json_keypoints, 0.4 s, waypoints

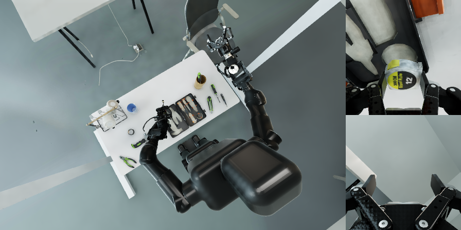R 659 -405 470, 96 4 27, -19 -64 75, 88. L 440 105 74, 30 -13 -95, 35 94 -2, 53. Camera 259 119 1180, 13 -7 -99, -53 -85 -1
{"right": {"points": [543.4, -409.0, 437.9, 669.0, -370.3, 430.0, 648.7, -439.0, 510.9]}, "left": {"points": [404.9, 120.3, 187.4, 453.2, 138.8, 73.2, 427.6, 70.4, 74.6]}}

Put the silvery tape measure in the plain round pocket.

{"left": {"points": [410.6, 108.8, 170.8, 456.0, 119.1, 56.6, 435.9, 66.7, 57.7]}}
